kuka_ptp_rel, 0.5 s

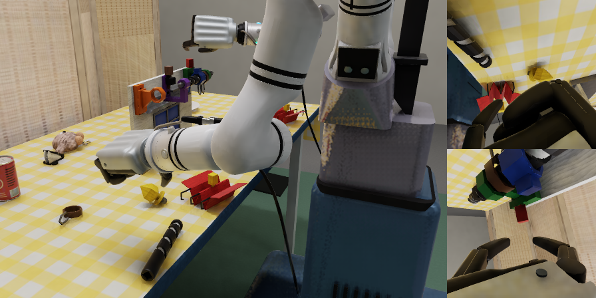R joints 85 -88 -16 -117 -31 110 -93, 462 -123 265, 74 -43 -51, 59 78 20, 29, tips -7 74 133, -6 126 140, -14 89 85, -32 88 81, -51 93 79. L joints -7 -70 -9 -76 109 62 -26, 312 354 102, 6 -64 -76, 97 -13 19, 47, tips 13 62 135, 15 129 142, 20 86 84, 37 87 77, 55 94 72. Camera -49 878 391, 36 -86 -35, -92 -39 0

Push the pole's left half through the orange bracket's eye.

R: GRIP(32.6)
L: PTP_REL {A1 2.01, A2 0.56, A3 3.02, A4 4.97, A5 0.47, A6 -1.08, A7 -1.73}
L: GRIP(42.8)
